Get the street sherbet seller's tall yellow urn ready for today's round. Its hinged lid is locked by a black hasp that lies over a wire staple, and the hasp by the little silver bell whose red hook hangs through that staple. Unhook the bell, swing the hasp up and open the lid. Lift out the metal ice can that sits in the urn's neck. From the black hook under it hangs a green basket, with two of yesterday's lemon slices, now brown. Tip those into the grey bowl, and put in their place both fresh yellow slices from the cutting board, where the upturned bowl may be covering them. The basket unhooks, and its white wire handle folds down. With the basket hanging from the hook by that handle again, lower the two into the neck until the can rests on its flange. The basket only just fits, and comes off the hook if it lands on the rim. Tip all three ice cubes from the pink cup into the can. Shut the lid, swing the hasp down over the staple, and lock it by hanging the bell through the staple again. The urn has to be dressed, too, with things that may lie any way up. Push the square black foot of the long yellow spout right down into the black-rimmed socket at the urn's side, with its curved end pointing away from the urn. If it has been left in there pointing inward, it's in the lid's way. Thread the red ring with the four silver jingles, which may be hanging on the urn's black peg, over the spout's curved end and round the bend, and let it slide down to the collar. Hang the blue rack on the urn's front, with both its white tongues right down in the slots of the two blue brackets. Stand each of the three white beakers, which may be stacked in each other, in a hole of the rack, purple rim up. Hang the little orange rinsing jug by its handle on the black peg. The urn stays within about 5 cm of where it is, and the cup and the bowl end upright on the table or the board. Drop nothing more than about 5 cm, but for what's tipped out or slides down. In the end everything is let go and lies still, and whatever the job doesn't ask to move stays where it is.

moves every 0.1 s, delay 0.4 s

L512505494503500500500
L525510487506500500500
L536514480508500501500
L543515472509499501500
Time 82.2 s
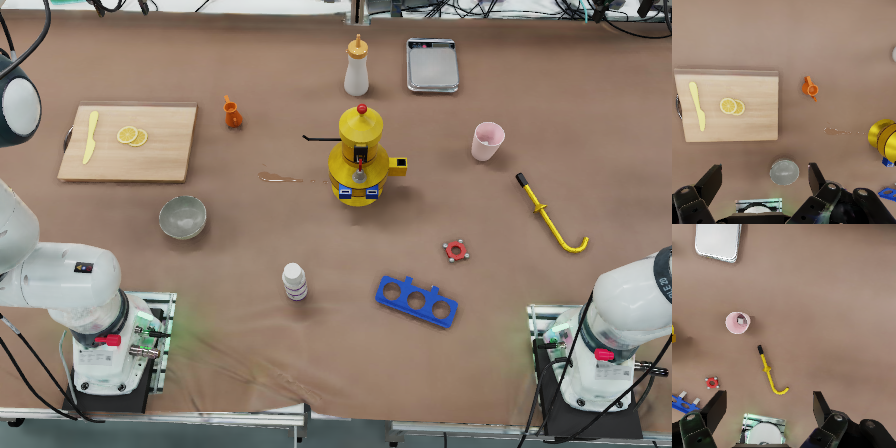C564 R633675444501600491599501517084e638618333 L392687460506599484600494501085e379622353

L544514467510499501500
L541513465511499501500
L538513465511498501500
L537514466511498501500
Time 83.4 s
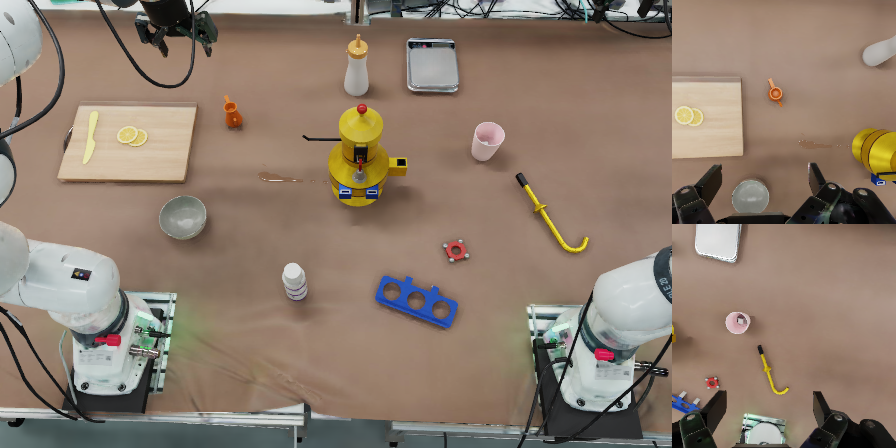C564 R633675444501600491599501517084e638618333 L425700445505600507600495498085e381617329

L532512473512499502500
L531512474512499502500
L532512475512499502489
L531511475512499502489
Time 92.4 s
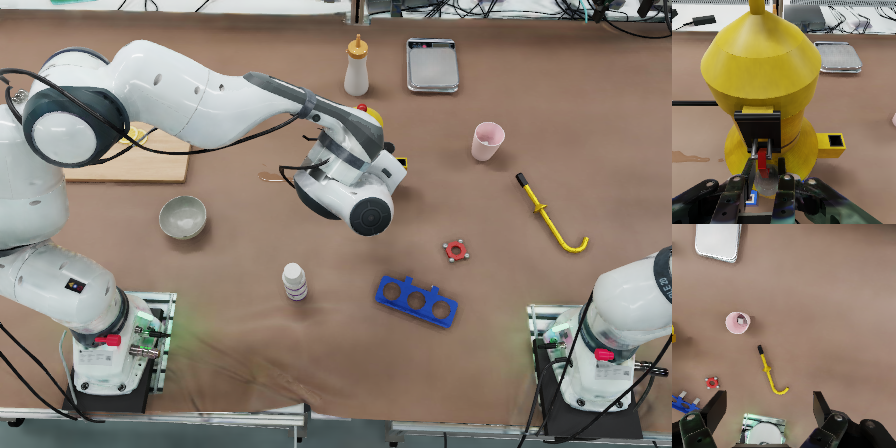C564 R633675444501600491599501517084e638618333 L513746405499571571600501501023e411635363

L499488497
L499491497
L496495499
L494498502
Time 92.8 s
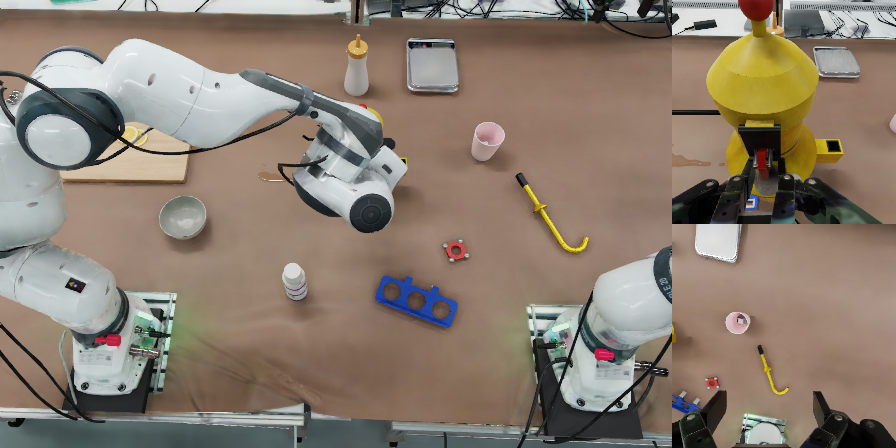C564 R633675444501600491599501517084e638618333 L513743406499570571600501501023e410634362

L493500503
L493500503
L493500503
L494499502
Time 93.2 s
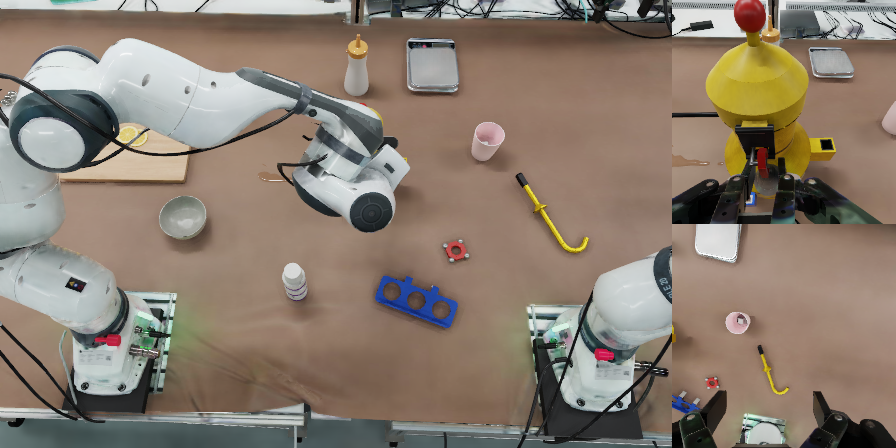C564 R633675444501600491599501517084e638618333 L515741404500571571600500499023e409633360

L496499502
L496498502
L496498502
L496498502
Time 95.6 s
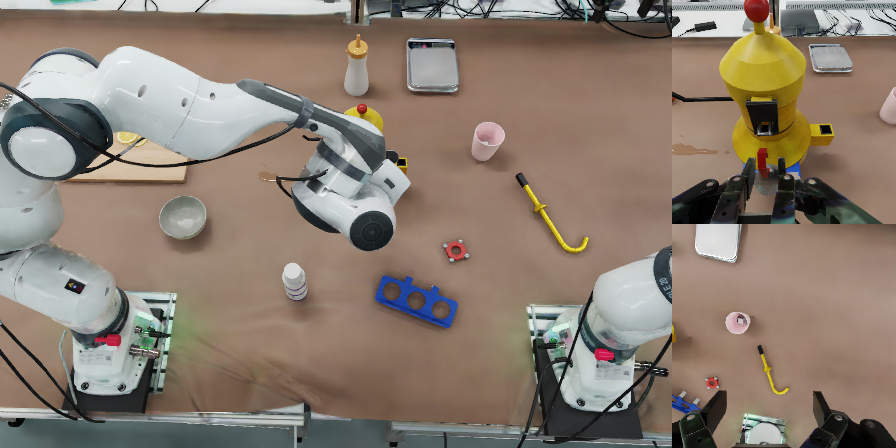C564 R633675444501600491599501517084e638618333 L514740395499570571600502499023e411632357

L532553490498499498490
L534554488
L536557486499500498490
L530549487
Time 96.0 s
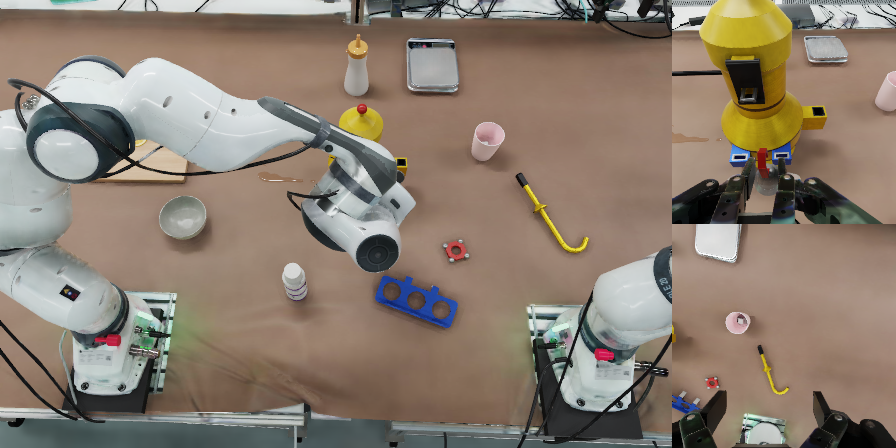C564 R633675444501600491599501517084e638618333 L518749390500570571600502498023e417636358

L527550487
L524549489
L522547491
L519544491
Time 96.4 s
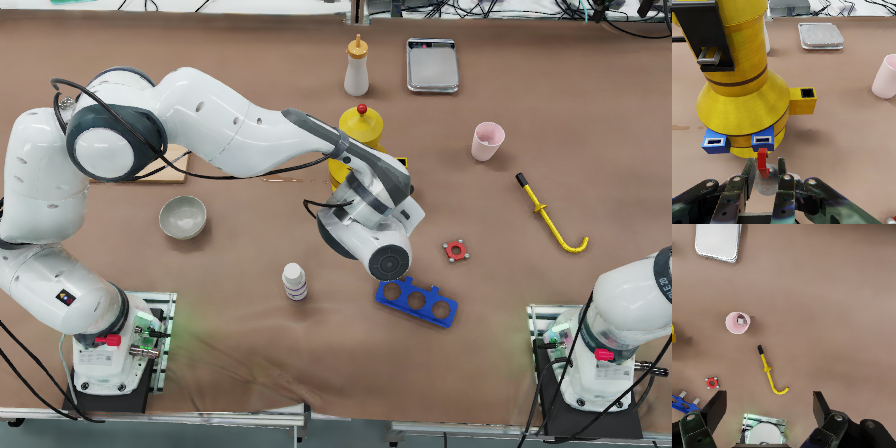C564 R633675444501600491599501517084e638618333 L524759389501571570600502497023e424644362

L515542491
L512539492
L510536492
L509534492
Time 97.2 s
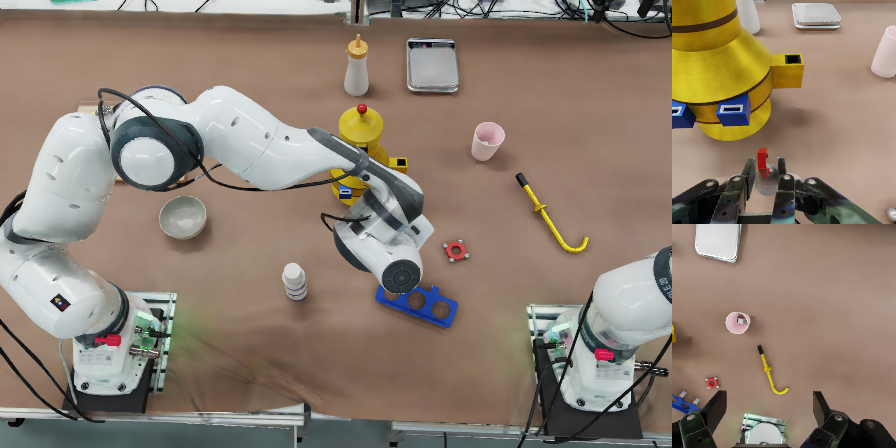C564 R633675444501600491599501517084e638618333 L530772387501572569600502497023e432654364

L508531491
L508529491
L507527491
L507525491
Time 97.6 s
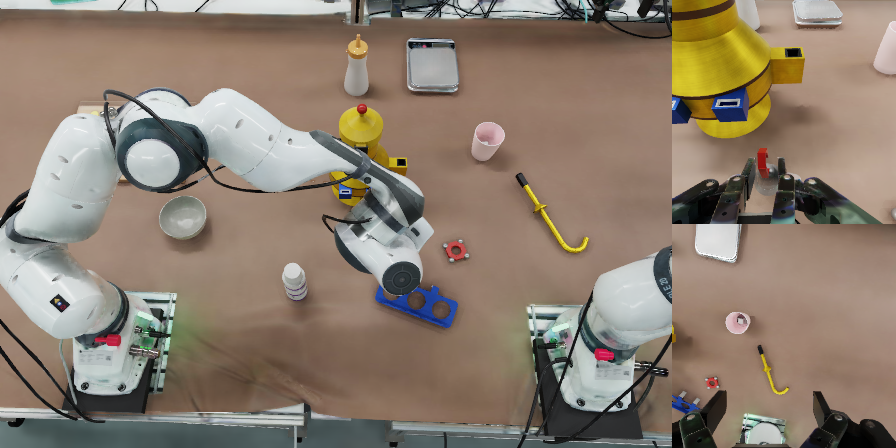C564 R633675444501600491599501517084e638618333 L530774387501572569600502497023e433656364

L507524491
L507523491
L507523491
L506523491
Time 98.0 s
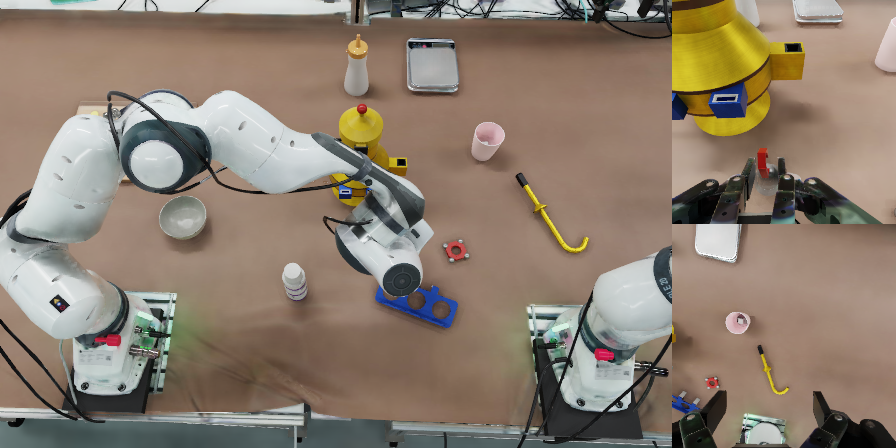C564 R633675444501600491599501517084e638618333 L530776387501572569600502497023e434657364

L504520493
L503518494
L502517494
L502517494
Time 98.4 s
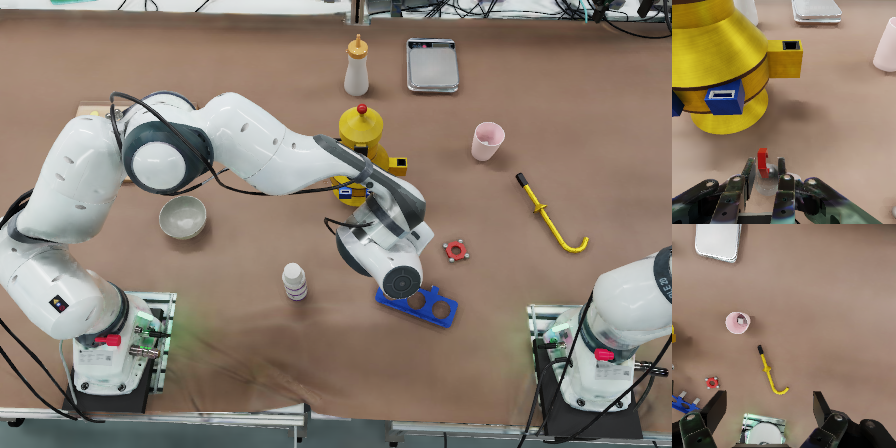C564 R633675444501600491599501517084e638618333 L531777387501572570600501497023e435658364

L502517494
L502517494
L502517494
L502518494
L501516494
L501512495
L501507498
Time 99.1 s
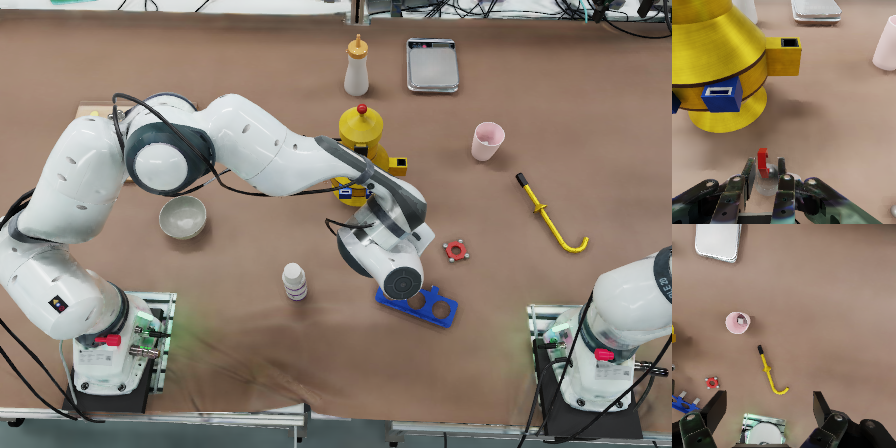C564 R633675444501600491599501517084e638618333 L531778387502572570600500497023e435659364

L501504499
L501502500
L501503499
L501503498
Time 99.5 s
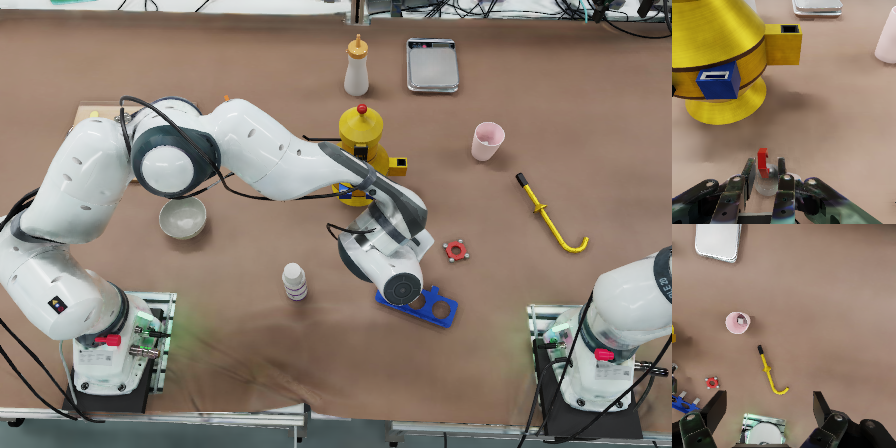C564 R633675444501600491599501517084e638618333 L531781385501572570600501497023e437661364

L500503498
L500503498
L500503498
L500503498500501500527
L500503498500501500527
L500503499500500500527
L499503499500500500517
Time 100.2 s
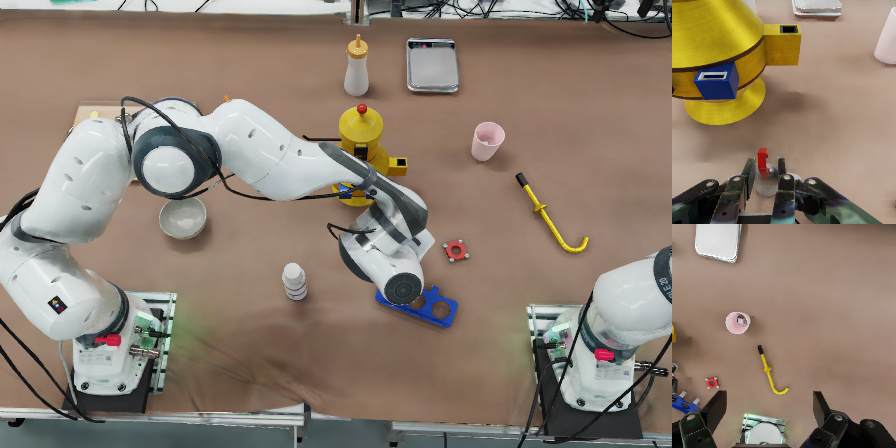C564 R633675444501600491599501517084e638618333 L532781385501572570600500498023e437661364

L499503499
L499503498
L499503498
L499503498
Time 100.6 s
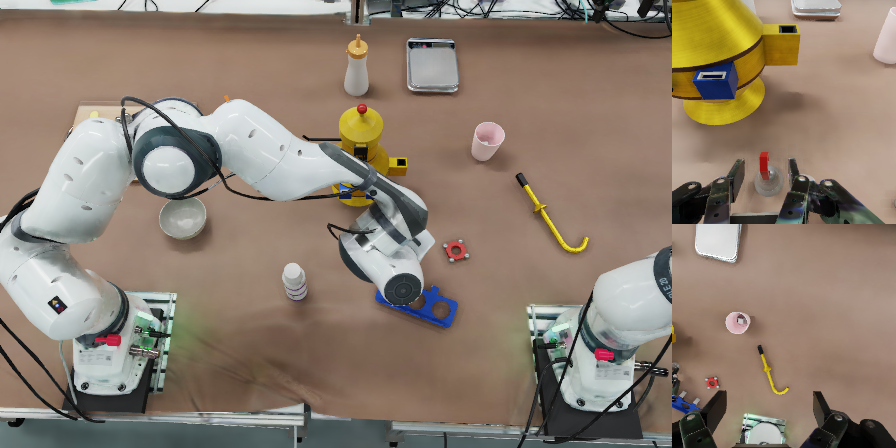C564 R633675444501600491599501517084e638618333 L532781385502571570600500497048e437661364

L499503499
L499502499
hold
hold
L500487488
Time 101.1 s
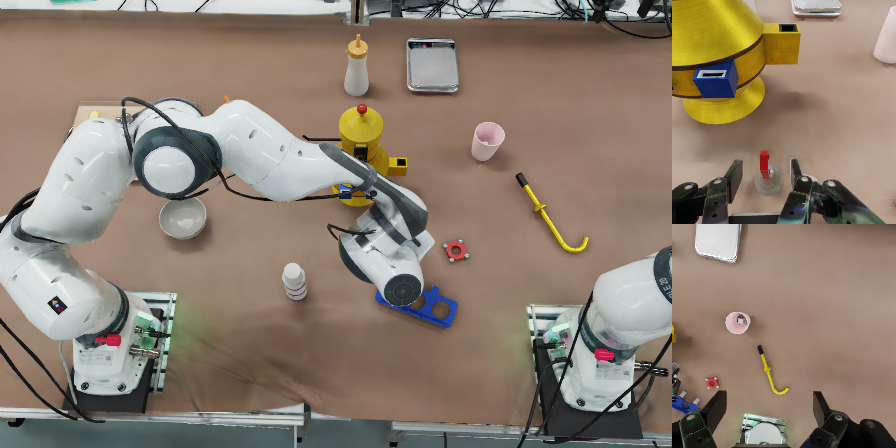C564 R633675444501600491599501517084e638618333 L532782385502571570600500497050e437661364

L500474476
L494457477503500500500
L486443483506499501500
L474434499510498501500
L465430512513498501500
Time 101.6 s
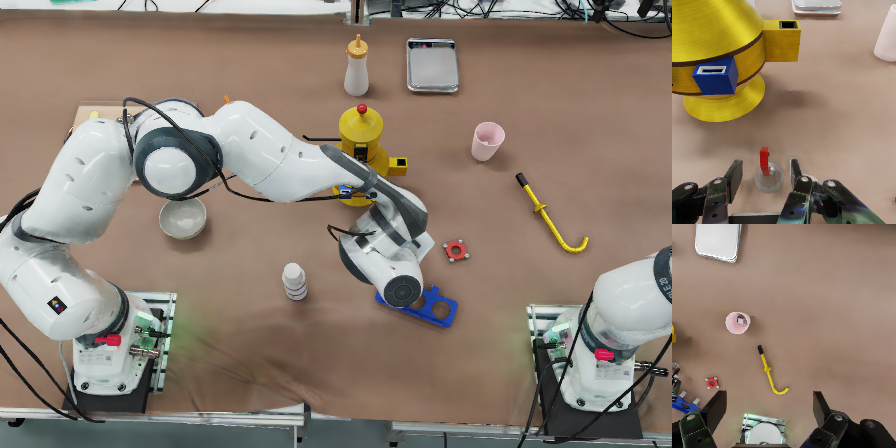C564 R633675444501600491599501517084e638618333 L532782384502571570600500497050e437661364

L459430520514498502500
L456432524514498502500
L454434525513497502500
L454436526513497502500
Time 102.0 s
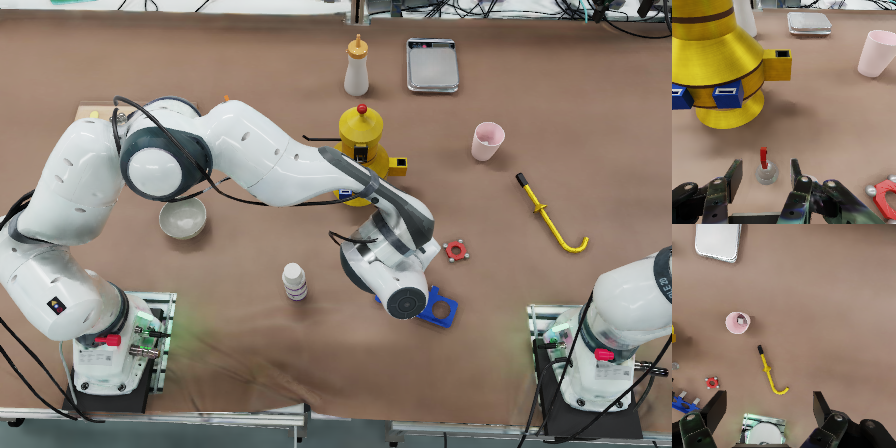C564 R633675444501600491599501517084e638618333 L532769380503567575600499497050e435655360

L454436525513497502500
L454436524514498502500
L462454516509498502500
L470472508505499502500
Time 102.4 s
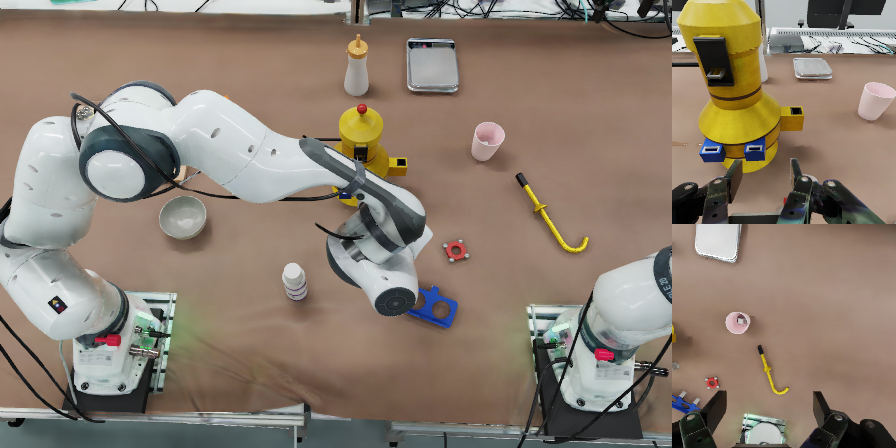C564 R633675444501600491599501517084e638618333 L526750388502554584600500498050e428643355

L478487502502499503500
L483497499
L485500499498499502500
L487499499498499502500
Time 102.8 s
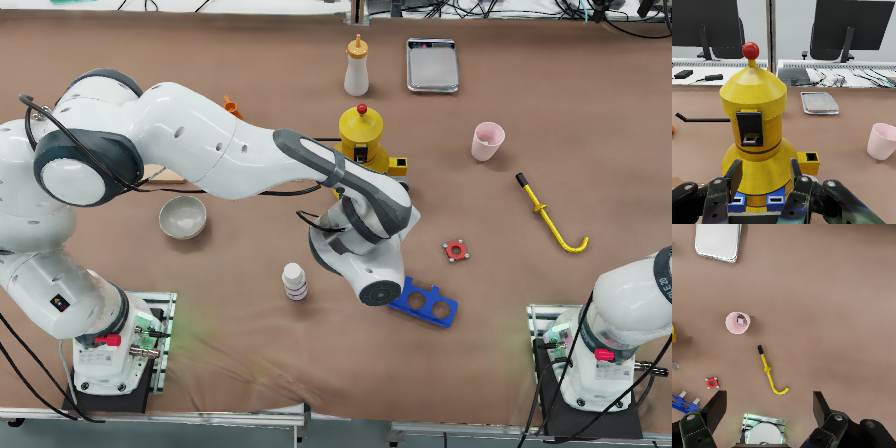C564 R633675444501600491599501517084e638618333 L518734395501542591600499500050e421635350

L487499499
L487498499
L487498499
L488498499
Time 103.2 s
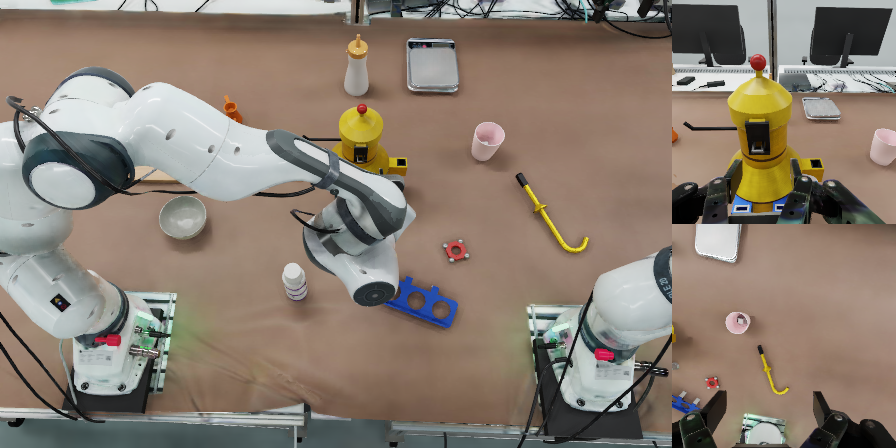C564 R633675444501600491599501517084e638618333 L517732395501541591600500499050e419633348

L488498499
L488498499
L488498499
L488498499
L489497500
L492497499
L496497499
L498499498
L500500498
hold
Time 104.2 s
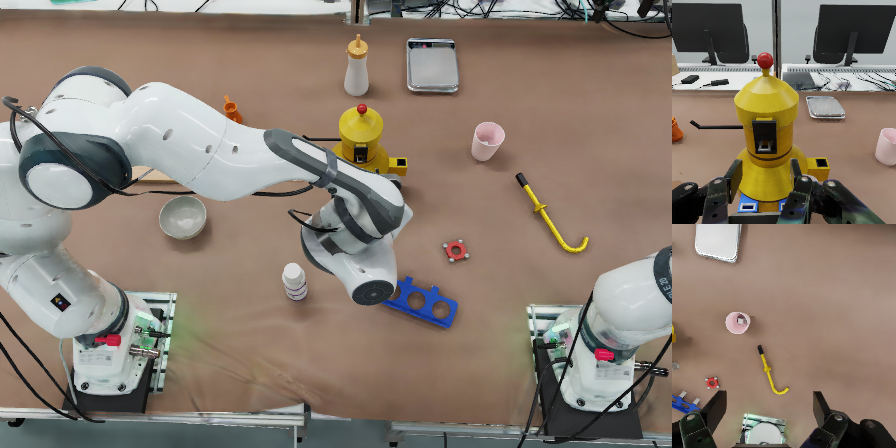C564 R633675444501600491599501517084e638618333 L514732396499541591600500501050e418632348

hold
hold
L500505509
L499508518
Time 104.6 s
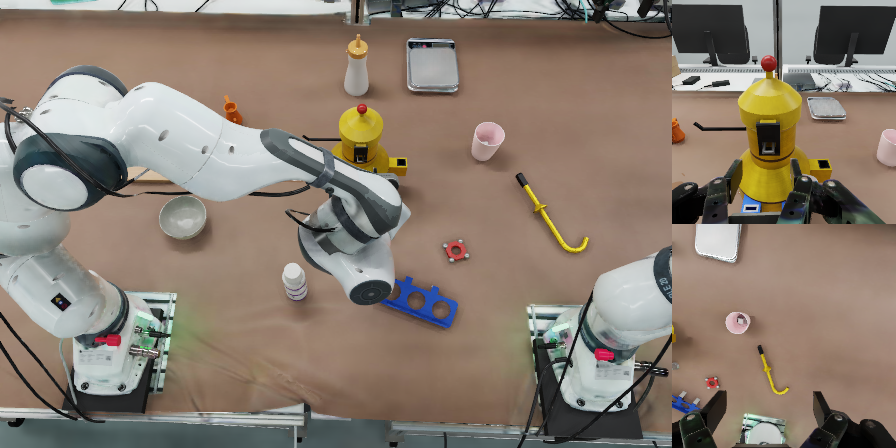C564 R633675444501600491599501517084e638618333 L513732396499541591600500501050e417631347

L498510524
L499511525
L502508519
L505508515
L507508512502502500500
L508508512502502500500
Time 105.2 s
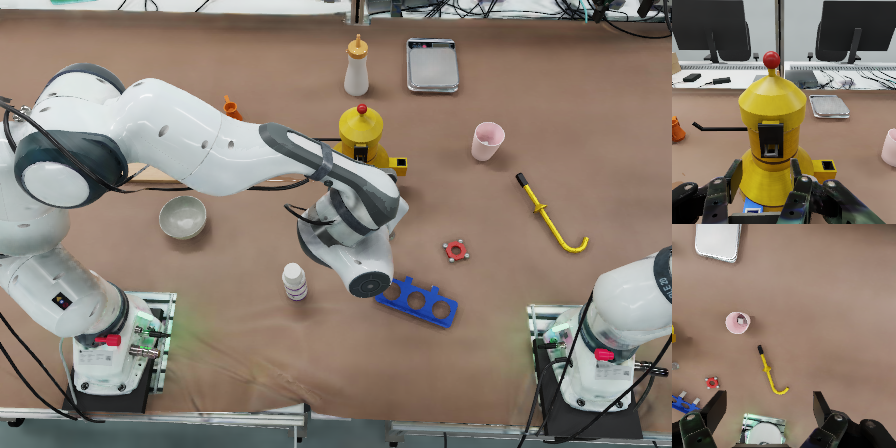C564 R633675444501600491599501517084e638618333 L512733399498543590600501502050e417631348

L508510513
L508511513
L509512513
L509513513
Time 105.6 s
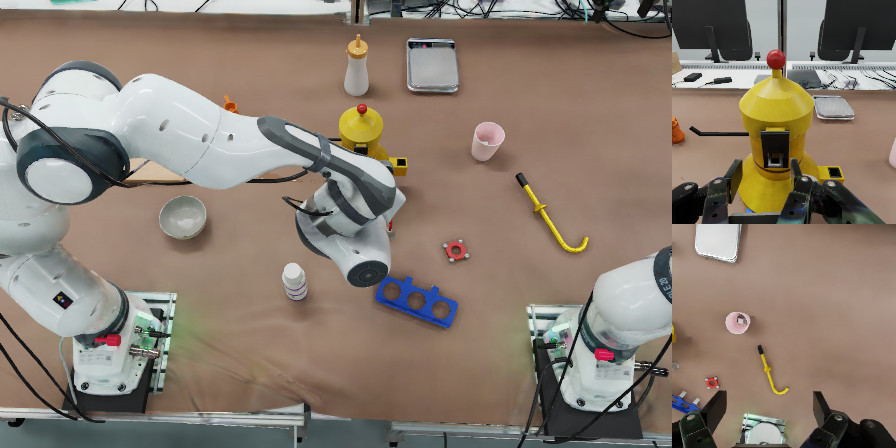C564 R633675444501600491599501517084e638618333 L511734403497543590600501503050e416632350

L510512511
L510511508
L510509506
L510509506
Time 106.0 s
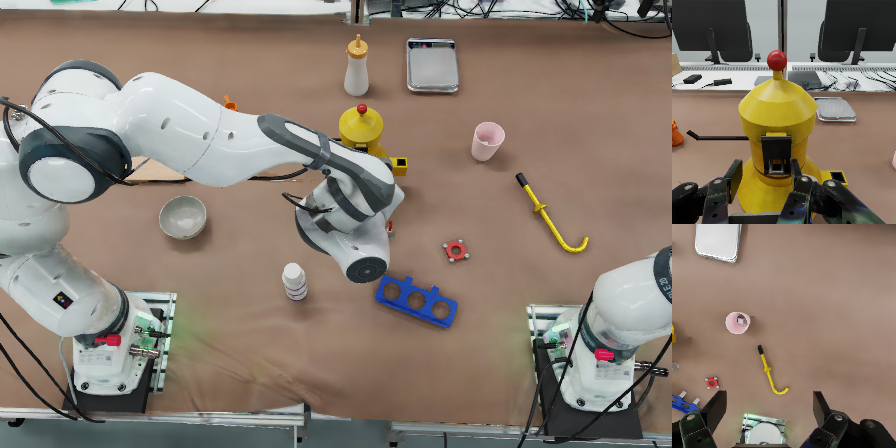C564 R633675444501600491599501517084e638618333 L510735406497542591600501503050e416632350

L510508506
L510508506
L510508506
L510508506
L510508506
L509509505
L508507503
L506505501
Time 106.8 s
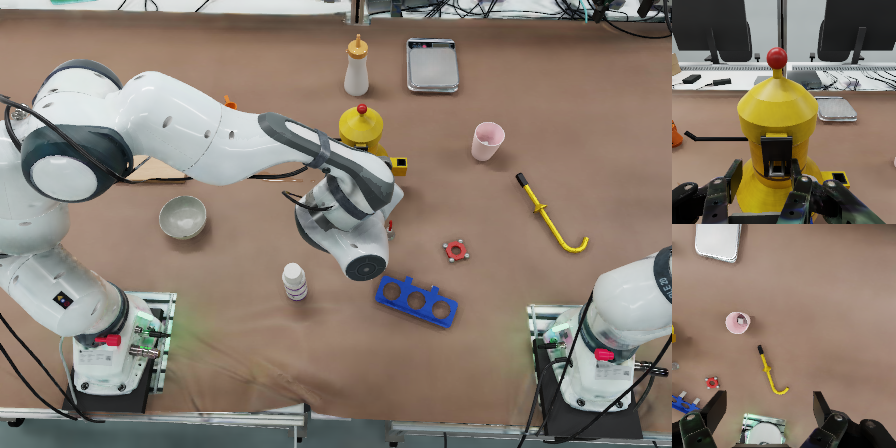C564 R633675444501600491599501517084e638618333 L510735407497542591600501502050e417632351

L505501500
L504498500
L503497500
L503498499
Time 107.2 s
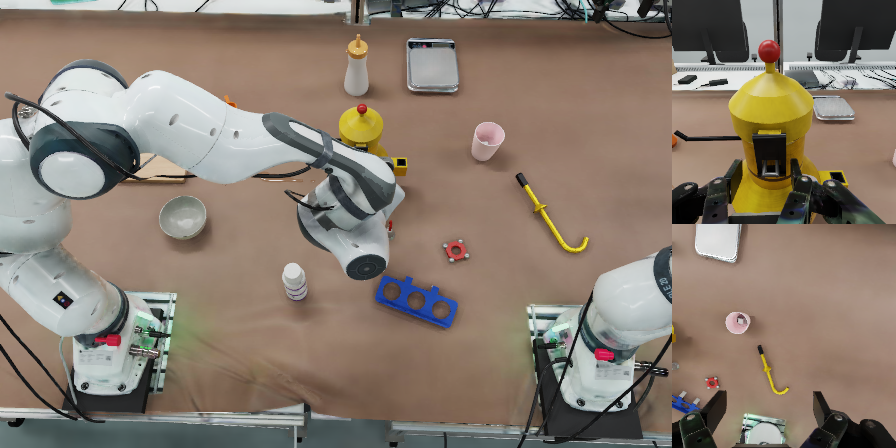C564 R633675444501600491599501517084e638618333 L512738408499542591600502501050e418634352

L502498499
L502498499
L502498499
L502498499
L502498499
L502498499
L502498499
L501499499
hold
L500500499500500500460
L500500499500500500460
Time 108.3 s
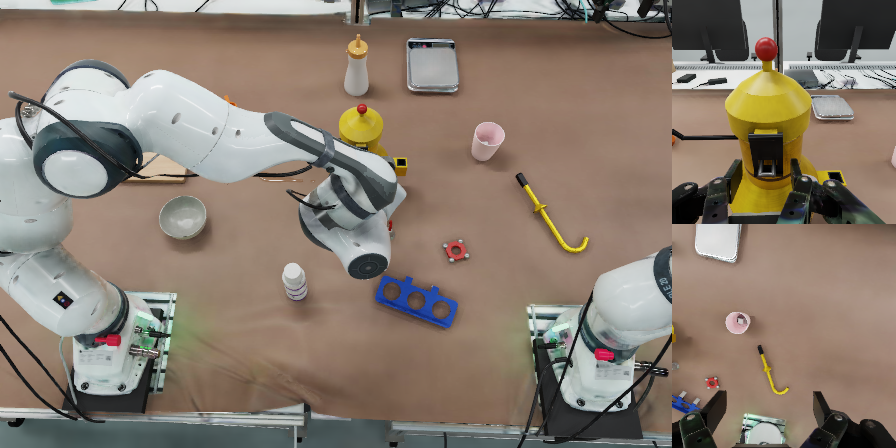C564 R633675444501600491599501517084e638618333 L513738408499542591600501501050e418634353

L500500499500500500460
L500500499500500500469
L500500500500500500470
L500500500500500500470
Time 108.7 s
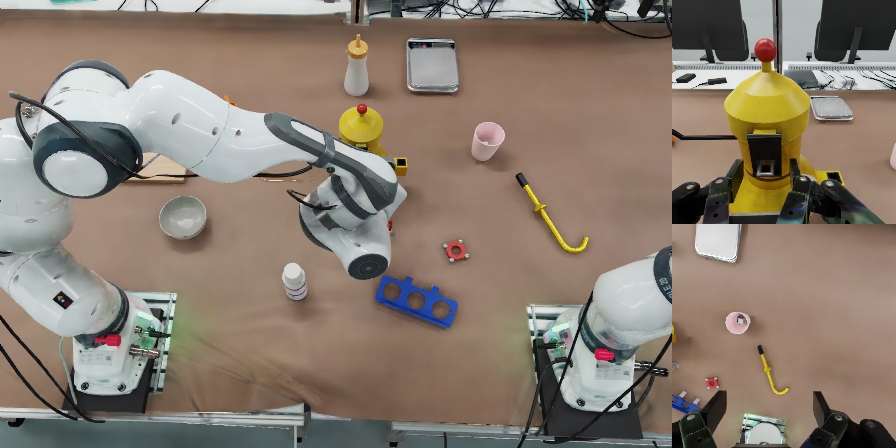C564 R633675444501600491599501517084e638618333 L513738408499542591600500501039e418634353

hold
hold
hold
hold
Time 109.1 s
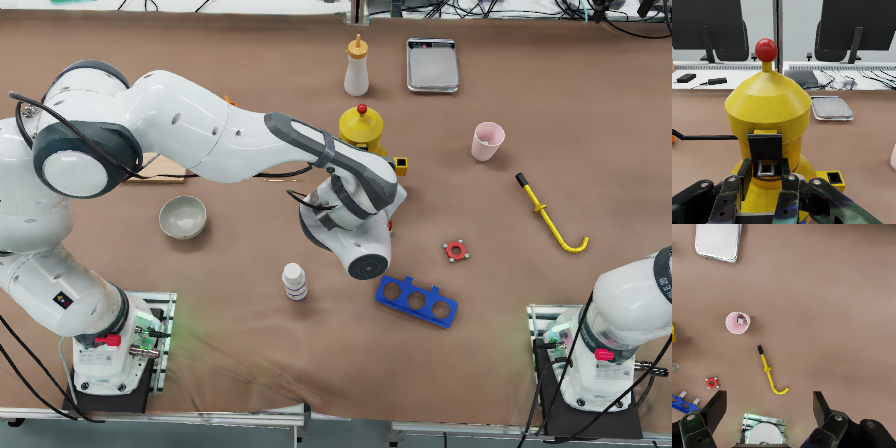C564 R633675444501600491599501517084e638618333 L513738408499542591600500501030e418634353

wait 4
L500500497494500500490
L501500494488500499490
L501499492482500499490
L501499490477501499490
L500499489475501499490
L500498489476501499490
L500497490476501499490
L500497490477501498490
L500496491477501498490
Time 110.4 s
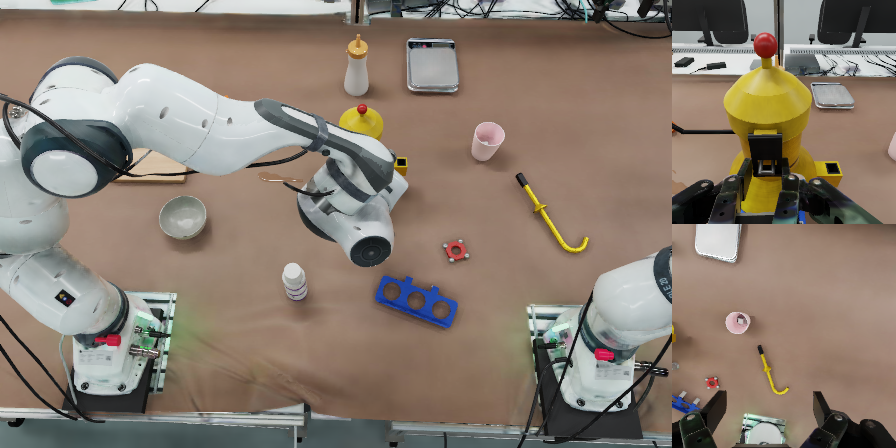C564 R633675444501600491599501517084e638618333 L513738406498554584600501502030e415632352

L501496491477501498490
L501495491477501498490
L501495491477501498490
L501494492477501498490
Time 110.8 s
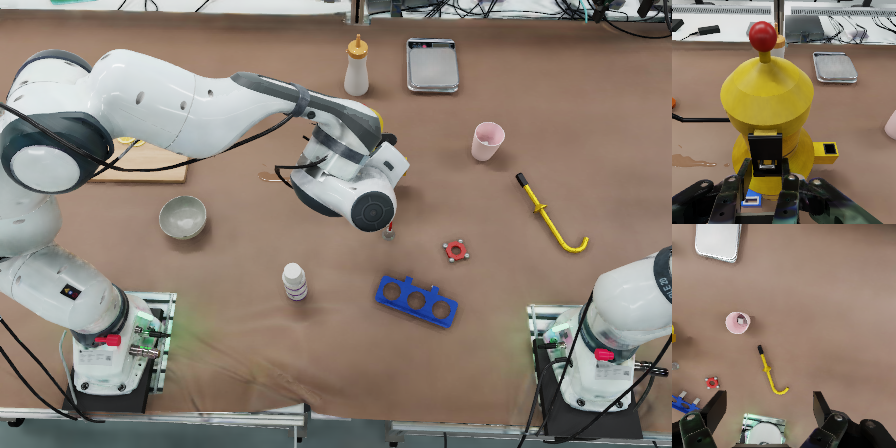C564 R633675444501600491599501517084e638618333 L513737404498572570600501502030e410629352

L501494492477501498490
L501493492477501498490
L501493493477501498490
L501493493477501498490
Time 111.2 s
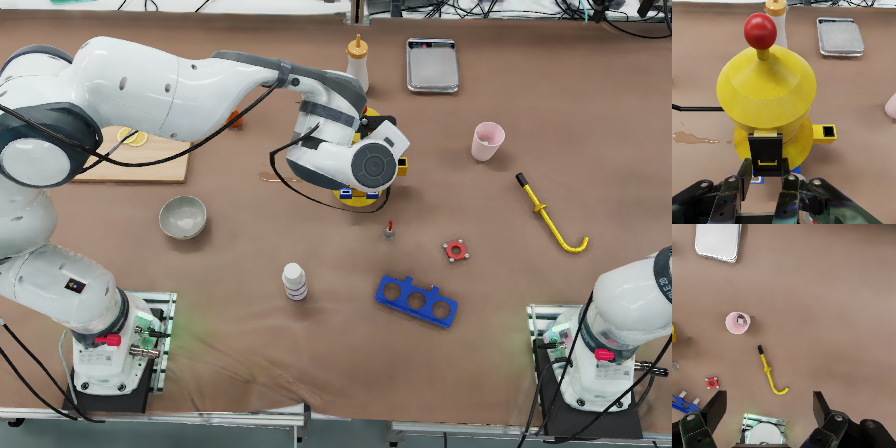C564 R633675444501600491599501517084e638618333 L513736401498585552600501502030e406628353

L501493493477500498490
L501492493476500499490
L501491493476500499490
L501493495482500499490
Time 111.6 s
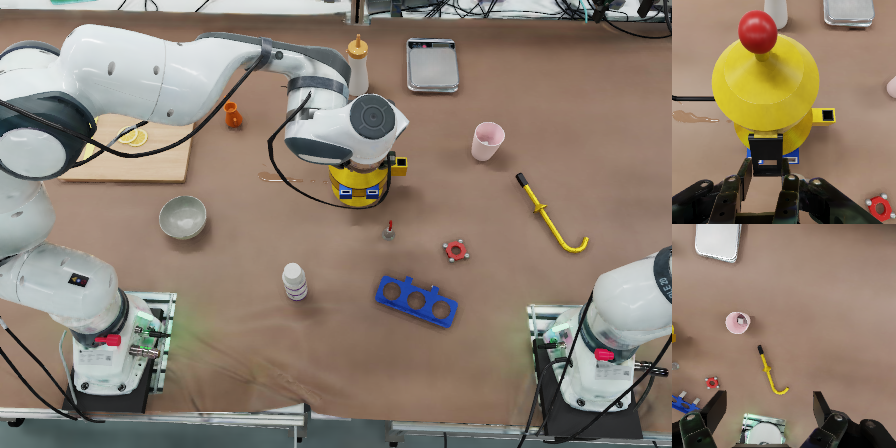C564 R633675444501600491599501517084e638618333 L513735399499594533600501501030e403628356

L501495497488500499490
L501496498493500499490
L500496498495501499490
L500496498495501499490
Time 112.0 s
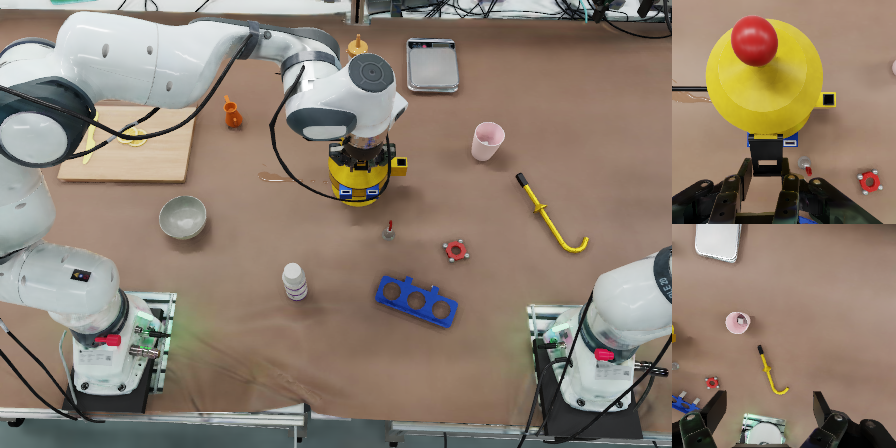C564 R633675444501600491599501517084e638618333 L513733398499599514600501501030e402630361

L500496498495501499490
L500496498495501499490
L500496498495501499490
L500496498496501499520
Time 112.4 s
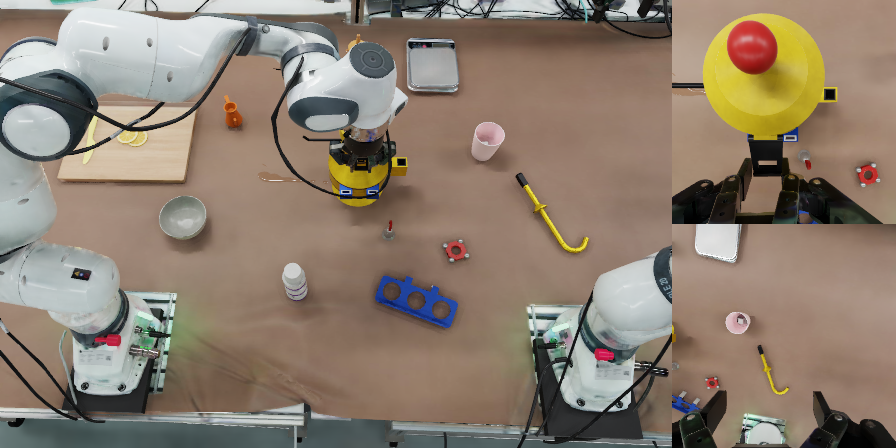C564 R633675444501600491599501517084e638618333 L513733398499600509600501501030e402631363

L500496499496501499520
L500496499498501499520
L500497498498501500512
L500498495
L499499493
L499500492
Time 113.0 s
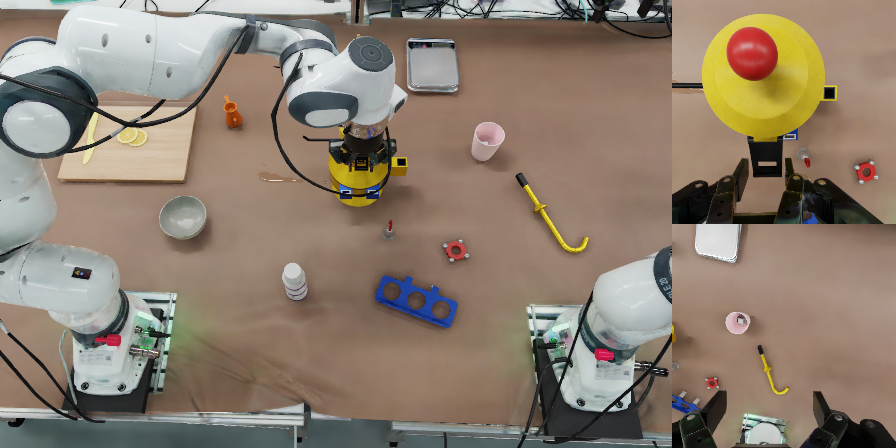C564 R633675444501600491599501517084e638618333 L513732398500600507600500502044e401632364

L499500492
L499500492
L499500492
L499500493
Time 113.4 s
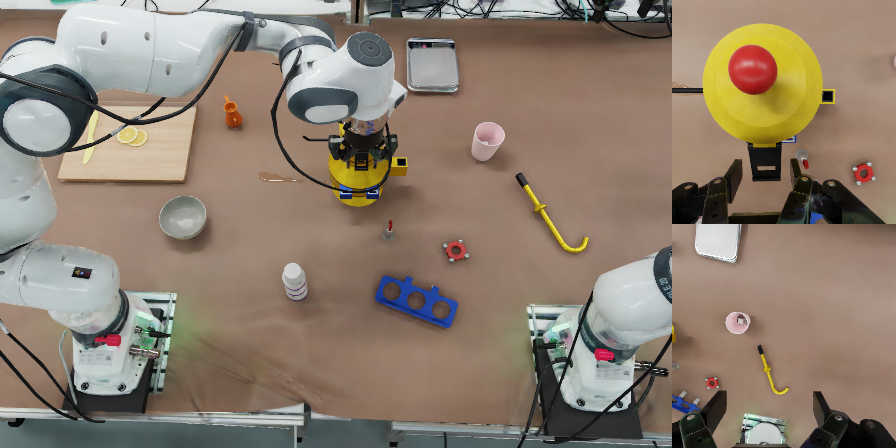C564 R633675444501600491599501517084e638618333 L514732399500600507600500502050e401632365

L499480492
L499461492
L497455498504507497500
L492456505509513494500
L486469509513517492500
L481482511516519491500
L477494511518519492500
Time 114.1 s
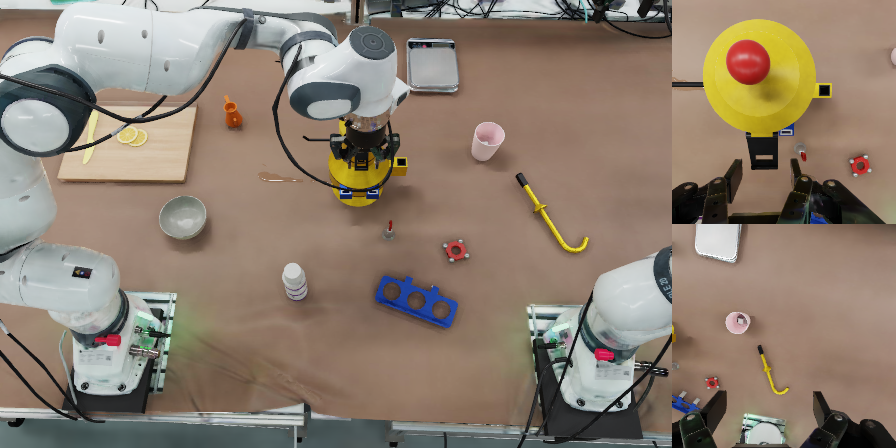C564 R633675444501600491599501517084e638618333 L515727397501600504600499500050e400631364

L475501511518519492500
L474503513519518493500
L474506515519517494500
L473510518520510499500e531490404
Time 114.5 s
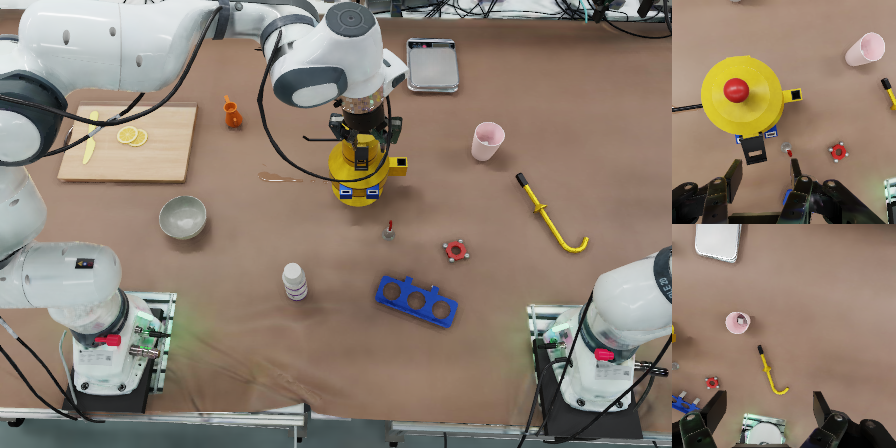C564 R633675444501600491599501517084e638618333 L517715400515598509597486482050e395626357

L474510523523509500500
L479500521522511497500
L484493519520515493500
L483492519519516491500
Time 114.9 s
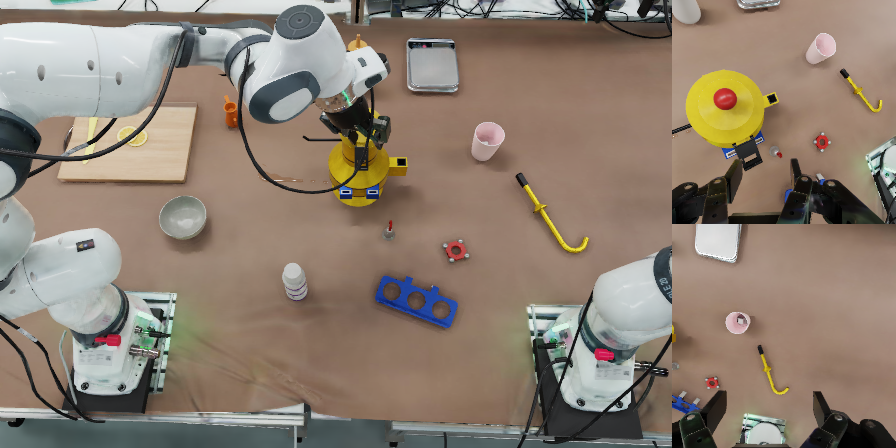C564 R633675444501600491599501517084e638618333 L515713400533594510588473460050e391620341

L482492519519517490500
L481492517518517490500
L481492515518517491500
L482491514517517491500
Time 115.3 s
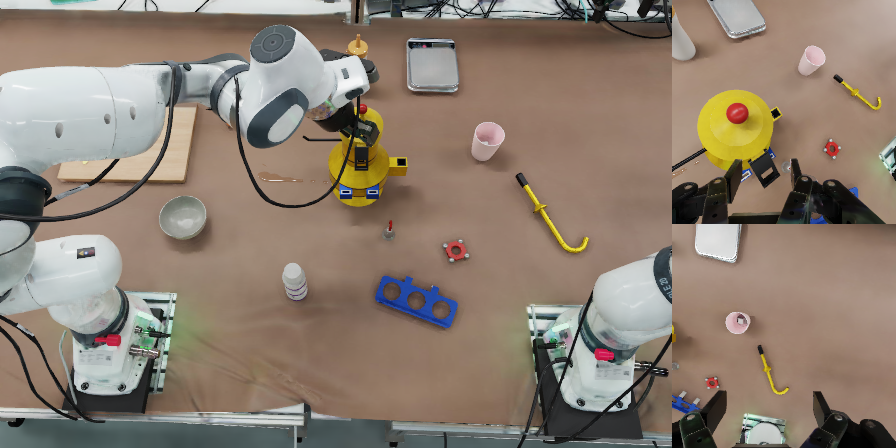C564 R633675444501600491599501517084e638618333 L513714405542589520579475444050e396619327

L483490513517518491500
L484490513517518490500
L485490513517518490500
L487489513516518490500
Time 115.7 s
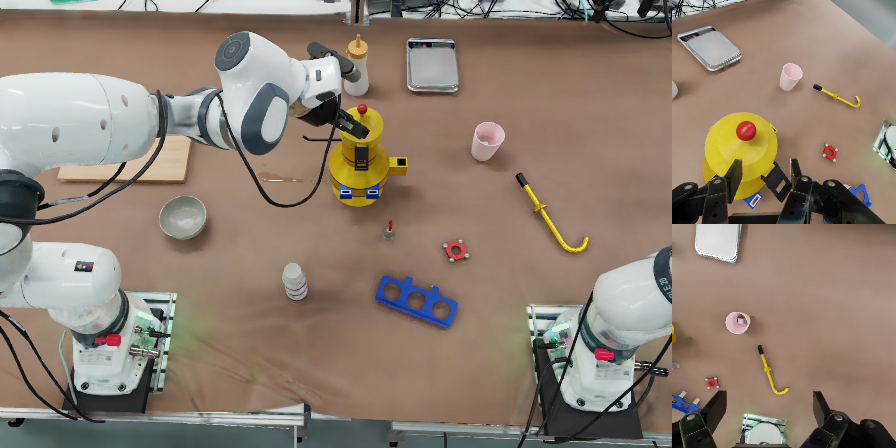C564 R633675444501600491599501517084e638618333 L510712409558579521562474426050e394618326

L489488512515519490500
L490486513514519489500
L490486513513518489500
L490487513512516490500
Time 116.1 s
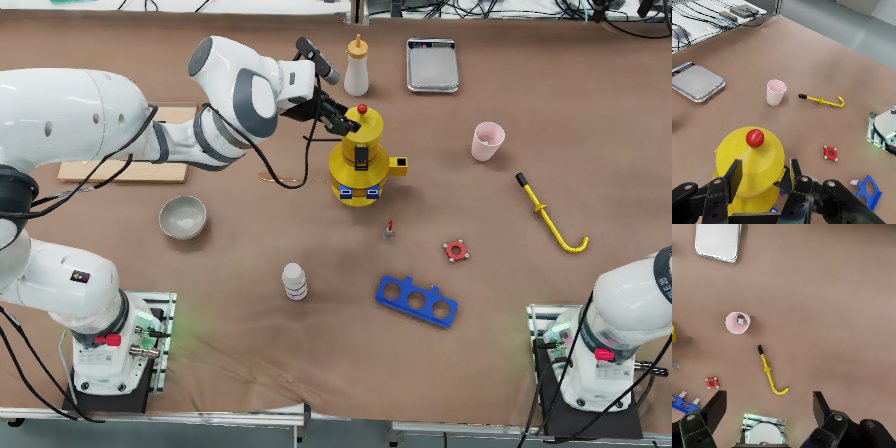C564 R633675444501600491599501517084e638618333 L508711413571568519543480412050e392618327

L491490512510513492500
L492491512509512492500
L493493511509511493500
L493494512508512492500
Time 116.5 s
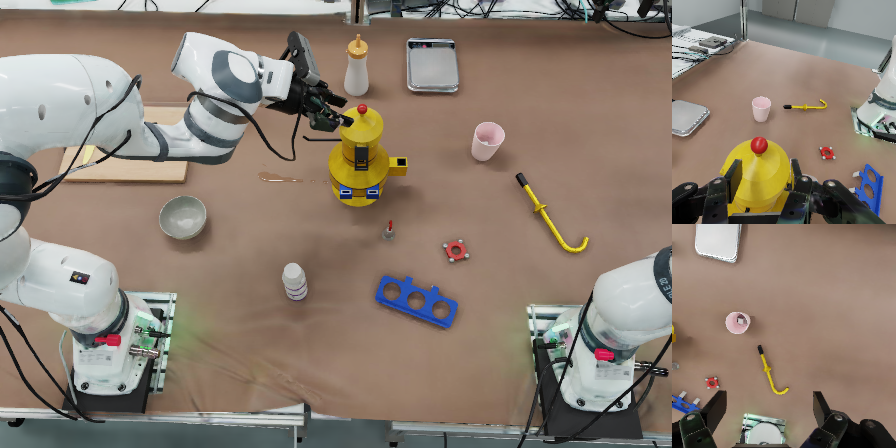C564 R633675444501600491599501517084e638618333 L506708416581557511521488403050e390618328

L494496511506508494500
L495498509504504496500
L496499507
L497499504
